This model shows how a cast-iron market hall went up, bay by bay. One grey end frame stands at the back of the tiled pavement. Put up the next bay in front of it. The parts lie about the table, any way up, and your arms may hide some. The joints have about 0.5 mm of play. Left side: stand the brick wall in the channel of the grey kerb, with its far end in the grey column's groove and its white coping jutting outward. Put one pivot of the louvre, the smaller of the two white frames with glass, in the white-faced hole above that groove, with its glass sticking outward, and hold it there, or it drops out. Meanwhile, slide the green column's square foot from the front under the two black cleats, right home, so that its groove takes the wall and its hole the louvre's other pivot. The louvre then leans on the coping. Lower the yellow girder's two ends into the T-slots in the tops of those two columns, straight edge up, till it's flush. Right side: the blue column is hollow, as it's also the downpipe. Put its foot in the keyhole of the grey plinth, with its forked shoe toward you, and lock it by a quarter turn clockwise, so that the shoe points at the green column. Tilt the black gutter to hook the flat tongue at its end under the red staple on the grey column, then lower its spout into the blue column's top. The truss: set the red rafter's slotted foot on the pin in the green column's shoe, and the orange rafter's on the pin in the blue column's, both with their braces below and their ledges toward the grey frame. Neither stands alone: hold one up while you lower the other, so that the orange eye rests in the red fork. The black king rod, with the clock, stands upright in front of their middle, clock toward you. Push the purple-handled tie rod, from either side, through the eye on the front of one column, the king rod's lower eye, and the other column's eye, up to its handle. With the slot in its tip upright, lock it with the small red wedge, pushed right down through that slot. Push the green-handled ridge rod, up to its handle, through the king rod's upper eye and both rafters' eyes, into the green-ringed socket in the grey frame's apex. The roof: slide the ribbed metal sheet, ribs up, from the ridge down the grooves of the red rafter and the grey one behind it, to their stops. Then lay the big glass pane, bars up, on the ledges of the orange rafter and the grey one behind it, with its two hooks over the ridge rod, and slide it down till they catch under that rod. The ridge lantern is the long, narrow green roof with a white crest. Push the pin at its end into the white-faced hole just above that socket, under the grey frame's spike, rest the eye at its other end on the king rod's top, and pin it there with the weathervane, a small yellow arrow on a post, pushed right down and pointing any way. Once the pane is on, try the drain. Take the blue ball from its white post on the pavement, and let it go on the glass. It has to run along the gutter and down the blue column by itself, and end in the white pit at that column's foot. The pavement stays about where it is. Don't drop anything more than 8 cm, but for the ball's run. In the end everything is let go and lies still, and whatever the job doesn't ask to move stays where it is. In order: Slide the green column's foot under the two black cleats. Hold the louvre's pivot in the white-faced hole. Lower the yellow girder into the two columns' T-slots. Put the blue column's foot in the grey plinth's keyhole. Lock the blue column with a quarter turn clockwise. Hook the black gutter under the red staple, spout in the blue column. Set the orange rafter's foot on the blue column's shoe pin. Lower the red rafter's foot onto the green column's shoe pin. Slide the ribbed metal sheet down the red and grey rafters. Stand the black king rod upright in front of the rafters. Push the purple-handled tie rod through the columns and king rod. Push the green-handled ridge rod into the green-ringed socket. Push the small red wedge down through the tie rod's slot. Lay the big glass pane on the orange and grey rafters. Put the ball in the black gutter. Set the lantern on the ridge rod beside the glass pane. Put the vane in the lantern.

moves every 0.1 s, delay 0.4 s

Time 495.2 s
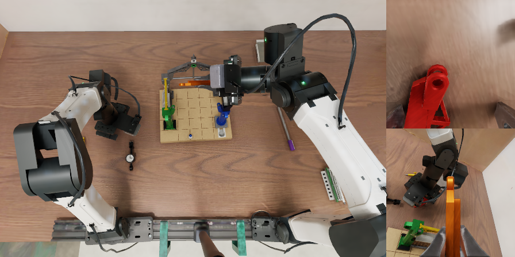C571 R501617316406531512495452587010 L433695316499600499473499404076

L501500502501500500487
L501500503501500500494
L501499504
L501499504
L501499504
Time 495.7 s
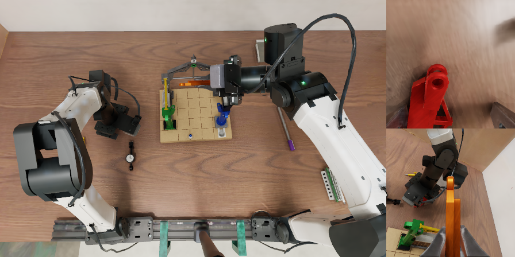C571 R501617316406531512495452587010 L433695315499600498473498404063

L501499504502500500487
L501499504502500500487
L502499504502500500493
L502499505
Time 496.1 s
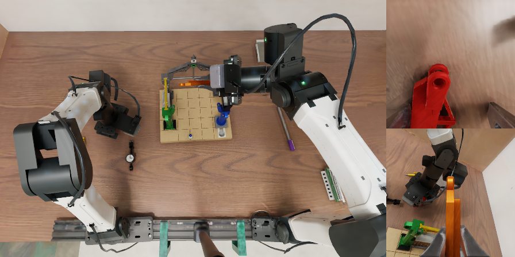C571 R501617316406531512495452587010 L433695315499600498473498404063

L502499505
L502499505
L502499505502500499487
L502499505502500499487
